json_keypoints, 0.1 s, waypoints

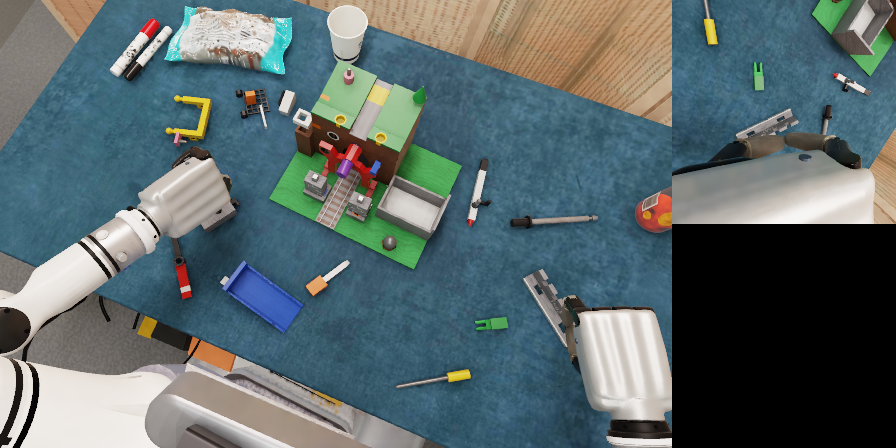R 291 -302 186, 32 19 -93, 80 48 37, 0, tips -4 84 121, -1 110 126, -9 86 77, -27 86 72, -46 90 69. L 293 256 129, 43 47 -77, 75 -66 1, 26, tips -2 71 134, 0 121 141, 10 86 85, 28 87 81, 46 93 78. Camera 132 -46 767, 28 11 -95, 39 -92 0
{"right": {"points": [252.8, -325.5, 297.3, 283.3, -307.2, 182.2, 299.2, -297.6, 189.7], "thumb": [-3.7, 84.1, 120.5], "index": [-1.2, 110.5, 126.2], "middle": [-8.9, 86.0, 77.1], "ring": [-26.8, 85.6, 72.1], "little": [-45.8, 90.4, 68.8]}, "left": {"points": [241.3, 199.0, 220.8, 310.3, 240.8, 129.0, 276.1, 271.1, 128.4], "thumb": [-1.8, 71.4, 133.9], "index": [-0.1, 121.3, 141.1], "middle": [9.7, 85.8, 85.1], "ring": [27.7, 87.1, 80.6], "little": [46.3, 93.3, 77.9]}}

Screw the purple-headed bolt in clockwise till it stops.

{"right": {"points": [252.6, -325.0, 297.2, 283.2, -307.0, 182.1, 299.1, -297.5, 189.6], "thumb": [-3.7, 84.0, 120.6], "index": [-1.1, 110.1, 126.0], "middle": [-8.9, 86.0, 77.0]}, "left": {"points": [241.3, 197.7, 213.8, 309.3, 240.1, 121.7, 275.7, 270.2, 121.8], "index": [-0.1, 120.4, 140.8]}}
